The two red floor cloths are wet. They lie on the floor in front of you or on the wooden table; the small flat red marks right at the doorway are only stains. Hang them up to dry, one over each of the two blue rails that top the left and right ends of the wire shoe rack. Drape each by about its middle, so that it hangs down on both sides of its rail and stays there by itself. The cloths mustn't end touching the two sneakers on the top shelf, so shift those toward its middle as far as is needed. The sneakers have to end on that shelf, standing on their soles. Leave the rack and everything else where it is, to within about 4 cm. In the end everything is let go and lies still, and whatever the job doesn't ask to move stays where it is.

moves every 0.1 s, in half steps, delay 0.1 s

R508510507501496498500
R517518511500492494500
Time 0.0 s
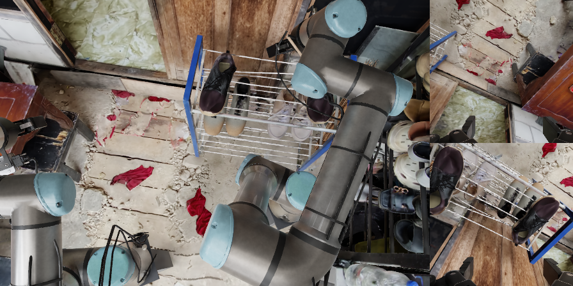C570 R551687391484588545407501464088 L378683325482587546407500464087

R542546529501478488500
R564570544502466480500
R593600561502452471493
R613622575502442465493
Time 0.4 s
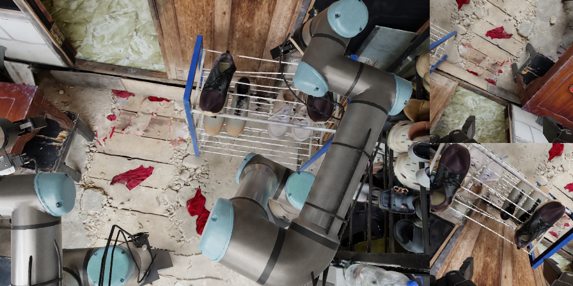C570 R555692394485589544410506457088 L378683325482587546407500464087

R628636583503434461490
R637646588502430457490
R642650592502426457493
R644654592502426457493
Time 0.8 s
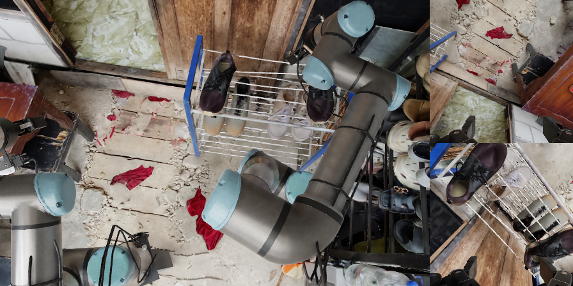C570 R570707404488590541426519436080 L378683325482587546407500464087

R644654592502426457493
R644656592503426455493
R644656592505426456493
R644656592505426456493
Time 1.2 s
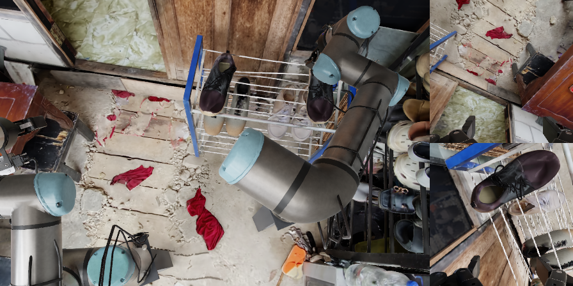C570 R587725415492592539454531417073 L378683325482587546407500464087

R635646588504430459493
R626636581503434461494
R600610565501448469500
R579584550501460475500
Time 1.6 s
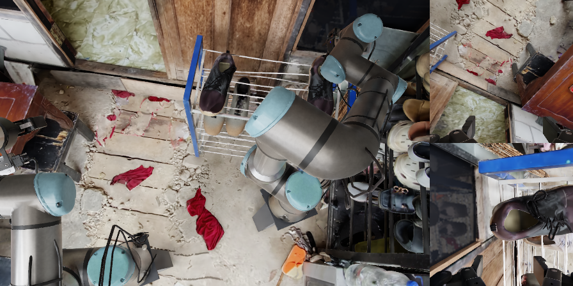C570 R602741425496592539482538409067 L378683325482587546407500464087

R551554534501474484500
R532532520501484490500
R517516511502492494500
R509508505
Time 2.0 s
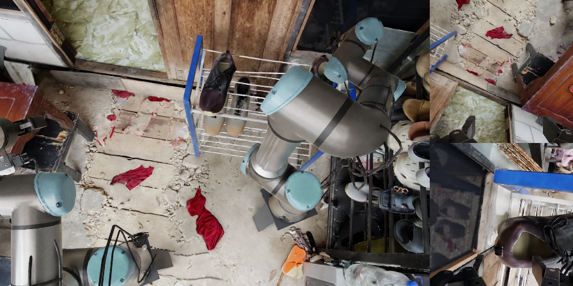C570 R611751430498592539501539408064 L378683325482587546407500464087

R505502504
hold
hold
hold
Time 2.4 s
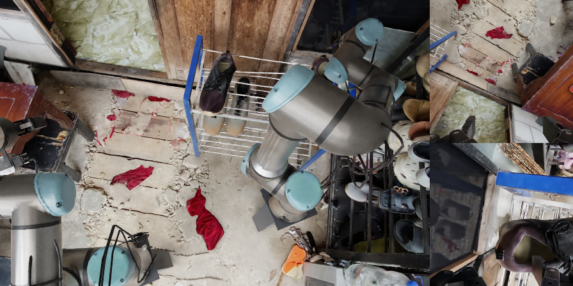C570 R611752431499592539503539408064 L378683325482587546407500464087

hold
R499512504
R498522508
R494552519
R492576529
R492588533
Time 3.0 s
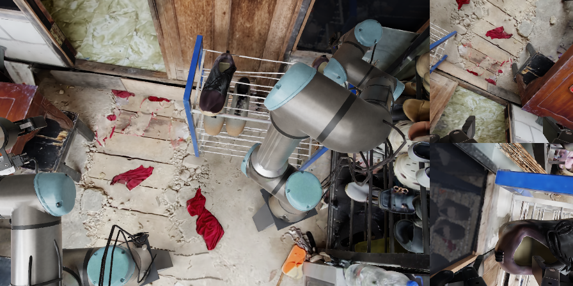C570 R612754432499592540503540408064 L378683325482587546407500464087

R492590535
R495580532
R496568528
R496546520498500499460
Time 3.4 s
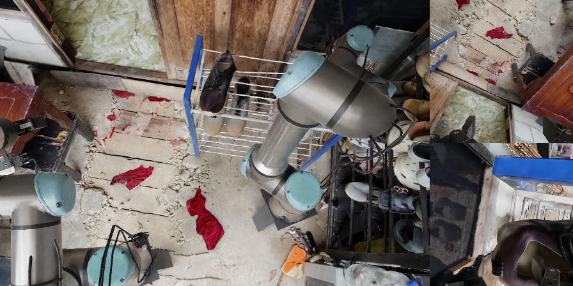C570 R611765436499592539503540408064 L378683325482587546407500464087

R499530512498500499460
R498516506500500500460
R501506504
R499502502500500500460
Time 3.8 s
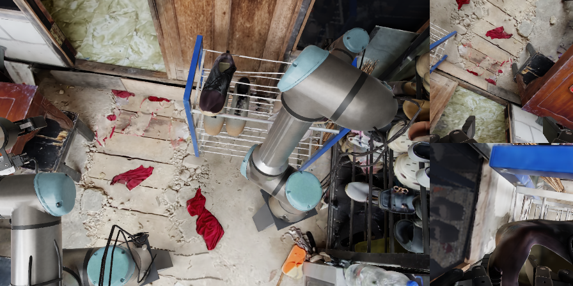C570 R611769438499592539503539408045 L378683325482587546407500464087

R500502500499500502460
R498502499499500502460
R498500499499500502460
hold
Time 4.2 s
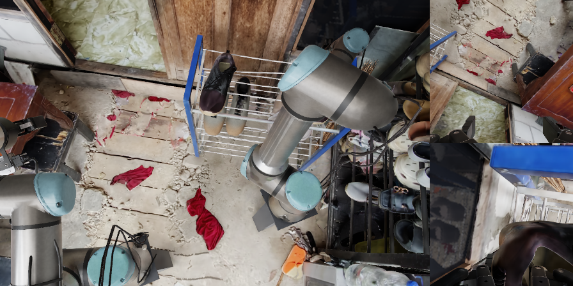C570 R611769438499592539503539408041 L378683325482587546407500464087

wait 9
R498488499 L499512504
R496474499 L498526506498500499500
R459470505500506500490 L497564516494500498500
R423466513500510500490 L495598526489500495500
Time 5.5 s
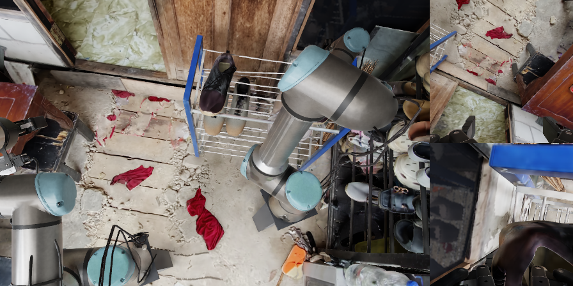C570 R610769438498592539502539408041 L378684325482587546407500464087

R381472521501518502490 L493648540485498494500
R349482524501522504490 L490688549479498492500
R336488525501524504490 L488720555478498491500
R332492526503524505490 L487740559476498491500
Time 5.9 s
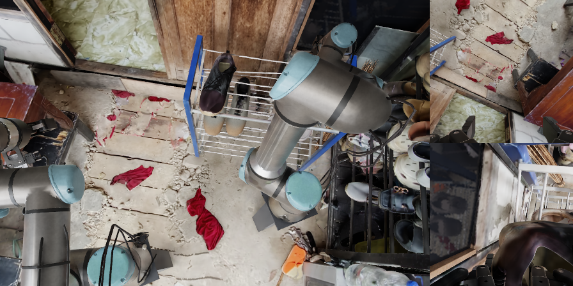C570 R598766440500592539496539408041 L377700329484590541407500463087

R361500520501520502490 L486752561476498491500
R389508515501516502490 L486756561474498488500
R428518510502510501490 L486760561474498488500
R457526506502506501490 L486760561474498488500
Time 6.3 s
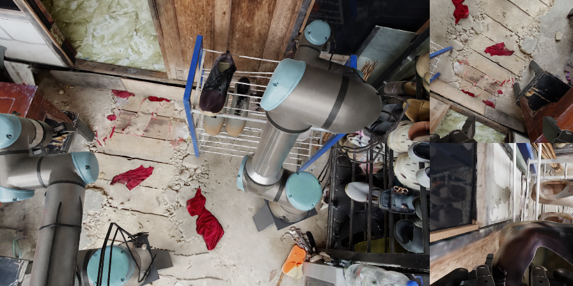C570 R581766442501592539488539409041 L375729337487594532407500463087

R478520504502504501523 L486760561474498488500
R489514501502502501523 L487760559474498488500
R496506501500502500523 L485760558474498490500
R498502501500500500523 L486762556474498490500
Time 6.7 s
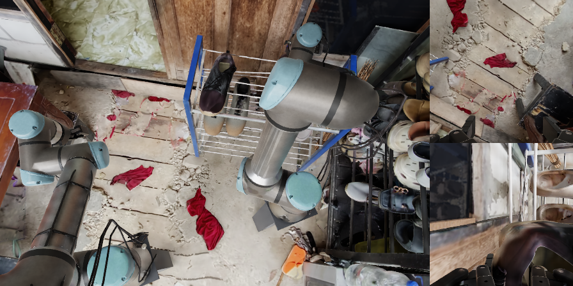C570 R577769443502592539486539409044 L373760345491597521408500462087

R499488496500500500517 L486764554476498491500
R498476491 L486762554478498491500
R499440477 L485764550481498492500
R496406463 L486764548483500493500
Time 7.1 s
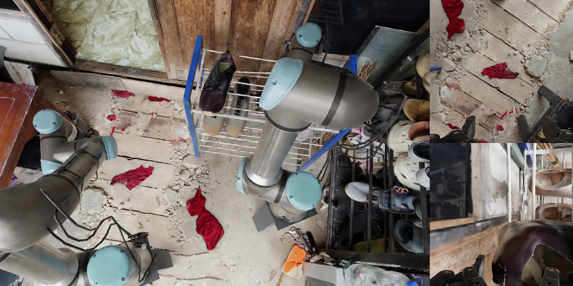C570 R576768442502592539485539409063 L372791352495599511408500461087

R449404462498504499500 L486766542485500494500
R403410467494508498500 L484766539485500494500
R354436480492512500500 L486768533489500495500
R319456493490514499500 L485768531489500495500
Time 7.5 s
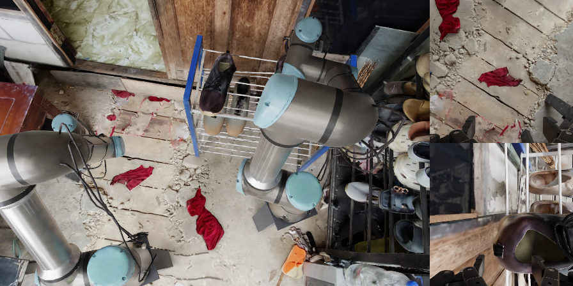C570 R573760439502592538485538409064 L370819357498600505408500461087

R299474501488516499500 L484768525493500496500
R288484506488516499500 L485768523495500496500
R283492509486516498500 L484768518
R280496510486516498500 L485770514
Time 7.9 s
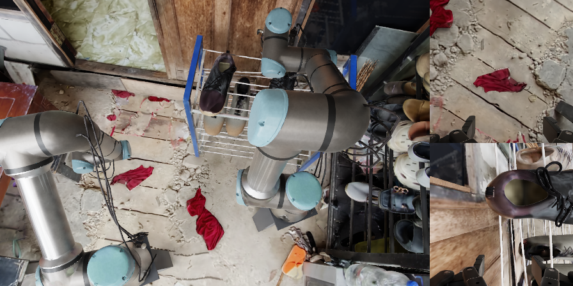C570 R548755438505594533479533408064 L368854362500600501408500461087

R293498510488516499500 L486770513
R308498508488514499500 L485770510
R346498507492512500500 L485768510
R382498505494510500500 L485764508
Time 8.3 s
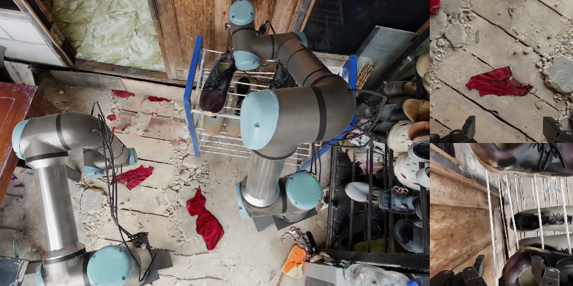C570 R526755439507596528473528408064 L366882364500600500408500461087

R424498503496506499500 L487740509
R455498503 L488716507
R477496501 L491668503
R489496501 L494628500
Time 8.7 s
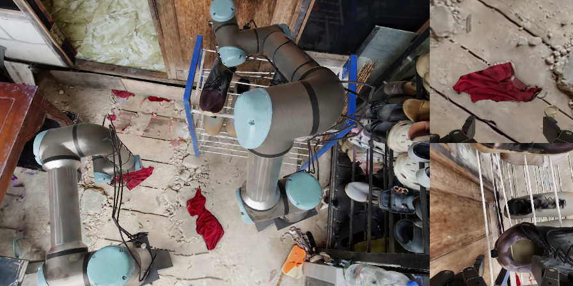C570 R512755440508597525470526408064 L364916366500600500408500461087

R494496500 L496582499
R498496501 L499550498
L499528498
L501514498
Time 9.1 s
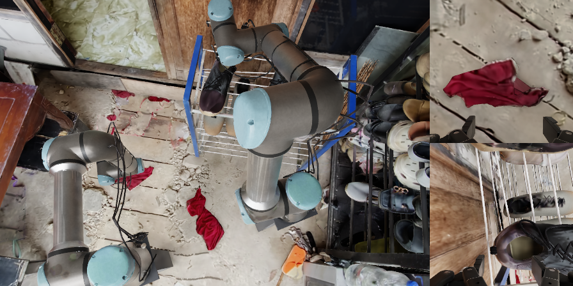C570 R511755440508597524470526408064 L364927366500600500408500461087

L501508498
L501504498
hold
hold
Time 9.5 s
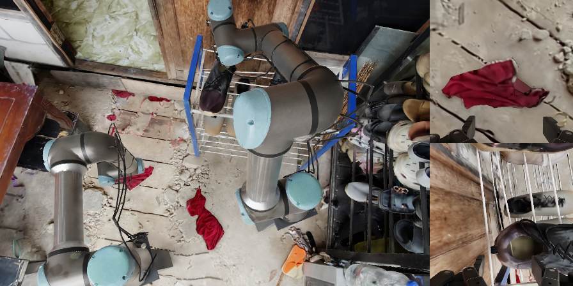C570 R511754440508597525470526408064 L364929366500600500408500461087

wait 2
R501512504 L499506496
R503524509 L498516491
R506558521 L497542480501498496500
R510588530 L496568472504498495500
R511602533 L493602458505498491500
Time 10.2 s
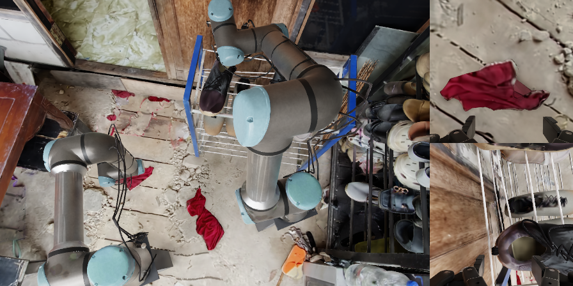C570 R512757441508596525470526408064 L364931364501600500408501461087

R511606533 L492628448506496487500
R509592528 L493632446506498487500
R508580521 L493630446506498487500
R504556514499500502460 L494606457505498489500
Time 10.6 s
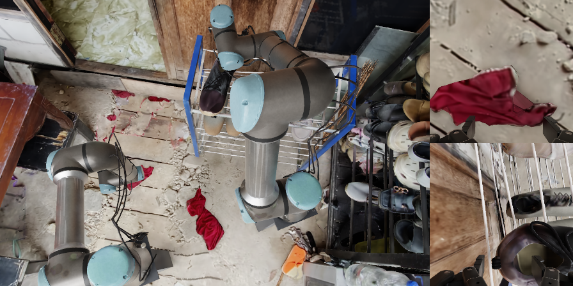C570 R513769445508596525470526408064 L363945359505600502409506460087

R504536507499500502460 L496582465504498493500
R501522504500500500460 L496552478504498495500
R499512502 L498532485
R500506500500500500460 L500516494
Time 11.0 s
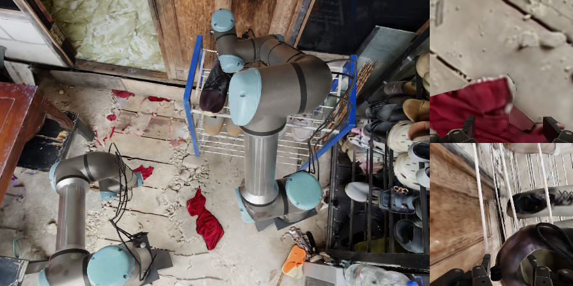C570 R513774447508597525470526408043 L362955354509600504409510459087

R500504500500500500463 L501508498
R500504500498500499462
R499504498498500499462
hold
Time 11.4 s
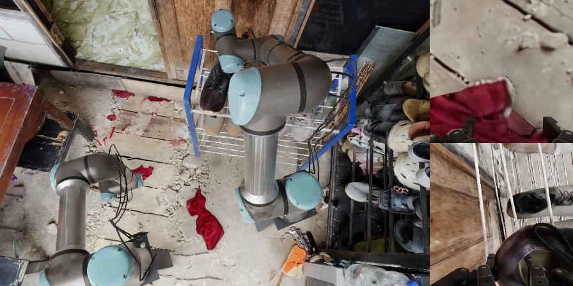C570 R513774447508596525470526408039 L362957354510599504409510459087

hold
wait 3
R501492498
R501480498
R531476493500494500490
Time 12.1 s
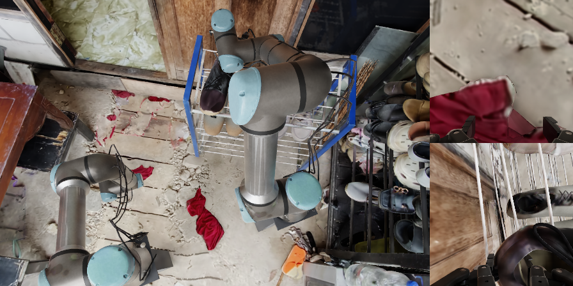C570 R513774447508597524470526408039 L362957354509599504409510459087

R562472489500490500490
R601476482500482500490
R630484476501476498490
R639490474501474498490
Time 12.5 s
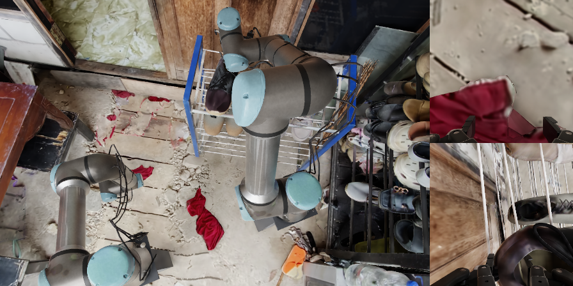C570 R520772446508597524473526407039 L362957354509599504409510459087

R639492474501474498490
R611504478501480498490
R584512483500486500490
R553520489500490500490
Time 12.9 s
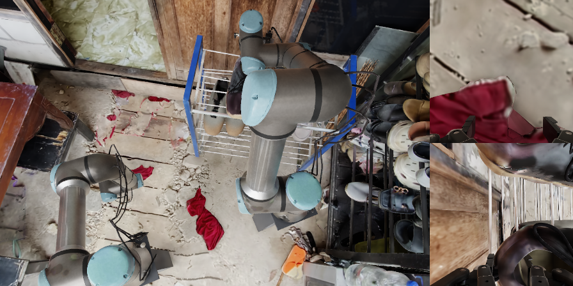C570 R536771443506597525483526405039 L362957354509599504409510459087

R531526493
R516520496500496500525 L501512496
R507516498500498500525 L502524494500498500500
R502510499500500500525 L505544489
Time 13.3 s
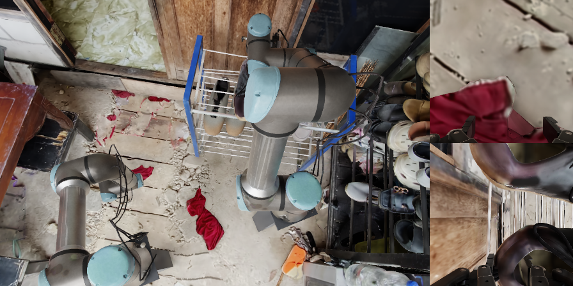C570 R541773442505597525486526404039 L362957354509599504409510459087

R500506500500500500525 L509560484500494500500
R499494498500500500519 L508558486
R499486496 L506550487
R497462489 L505542491
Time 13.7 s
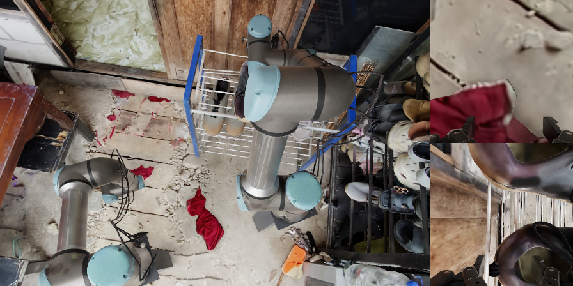C570 R541774442505597525487526404063 L363963353509599505410510457087

R497438482 L502534494
R496420478 L501528496
R495408476 L501524496
R494418479 L501520496
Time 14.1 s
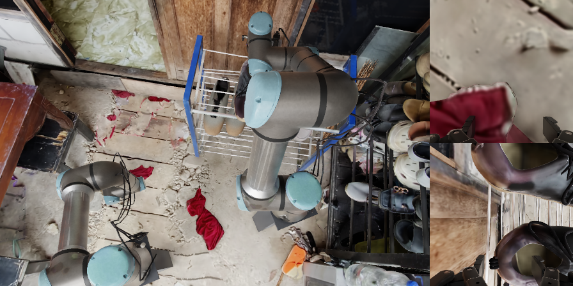C570 R541769440505597525487526404063 L363967352509599505411510457087

R495430482 L501518496
R497452489 L501516496
R498468493 L503514497
R499482498 L504512495
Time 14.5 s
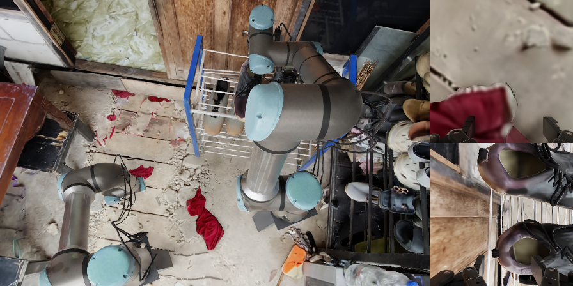C570 R540760438505597525487526404063 L363969352509599505411510457087

R498490499 L504508495
R498494499 L502506494
R500494500 L502506494
R500496500 L502504494
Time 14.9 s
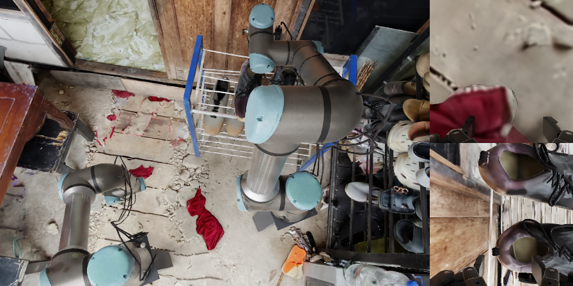C570 R540759437505597525487526404063 L363969353509599505411510456087

L502504494
L502504494
L502504494
L502504494
L502504494
L502504494
L502504494
L502504494
L502504492
L502498492
L505494491
L505494491
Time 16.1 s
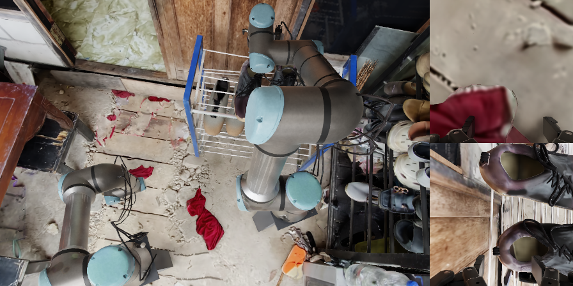C570 R540758437505597525487526404063 L363969353509599505411510456087

L502494494
L501496498
hold
hold
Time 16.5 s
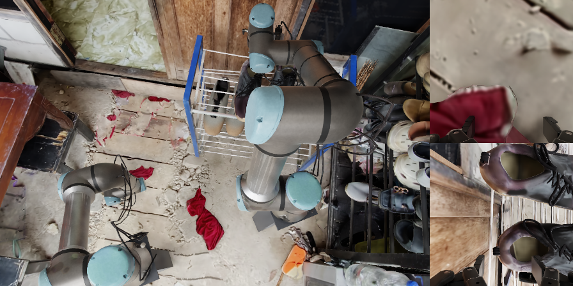C570 R540758437505597525487526404063 L363969351509599505411510456087

hold
hold
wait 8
L500490500
L500480500
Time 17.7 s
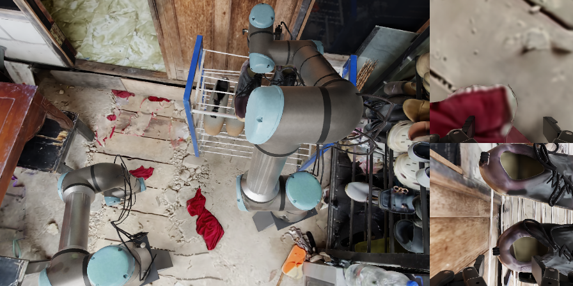C570 R540759437505597525487526404063 L363968351509599505411510457087

L501480498
L503482497
L504488495
L504494493
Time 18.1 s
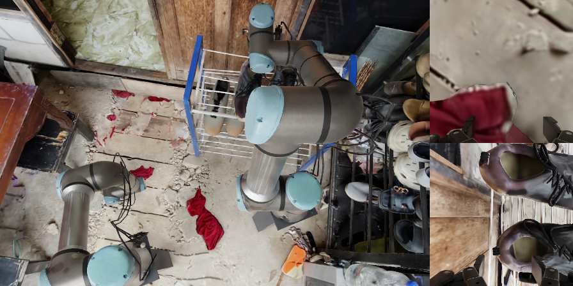C570 R540759437505597525487526404063 L363966351509599505411510457087

L504502493
L504510495
L503514497
L503520497
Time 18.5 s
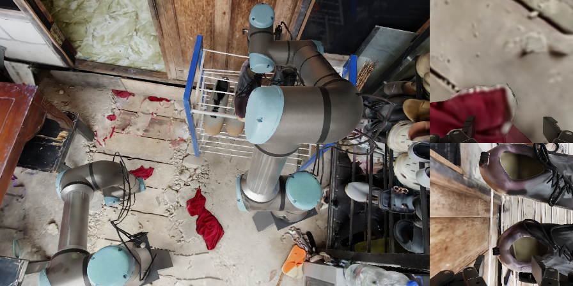C570 R540759437505597525487526404063 L364966351509599505411510457087

L504518495
L504514495
L504506495498500499490
L502500494498500499490
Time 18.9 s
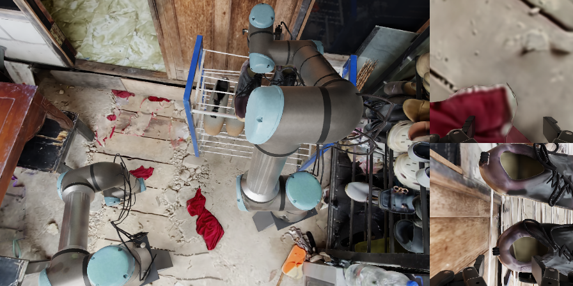C570 R540759437505597525487526404063 L364968351509599505411510457087

L502496494498500499480
L502492494498500499480
L501490496498500499477
L501488498500500500480
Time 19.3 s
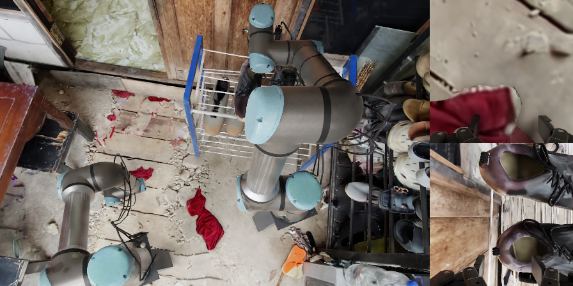C570 R540759437505597525487526404063 L364967351509599505411510456074

L501490498500500500477
L501492498500500500480
L500494500500500500479
L500496500500500500482
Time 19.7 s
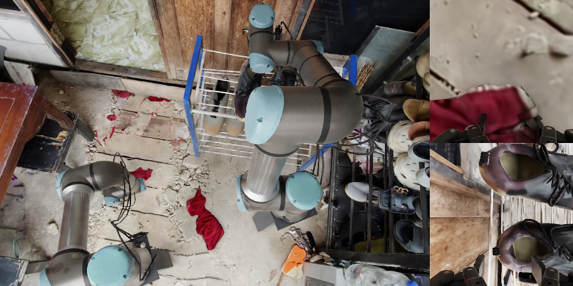C570 R540759437505597525487526404063 L364966350509599504411510456059

L500496500500500500483
L500498500500500500483
hold
hold
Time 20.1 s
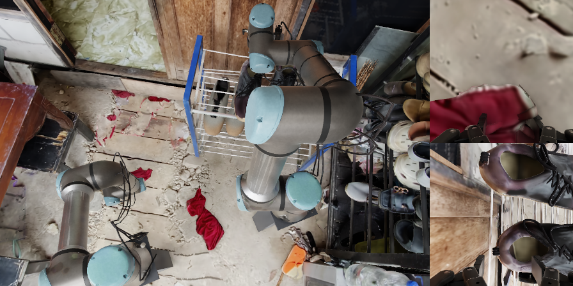C570 R540759437505597525487526404063 L364966350509599504411510456059

hold
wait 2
L500490500
L500480500
L500456500
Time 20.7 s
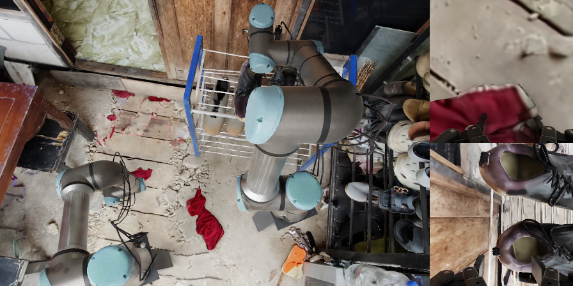C570 R540759437505597525487526404063 L364966350509599504411510456059

L500434500
L498432501
L498436499
L498454499
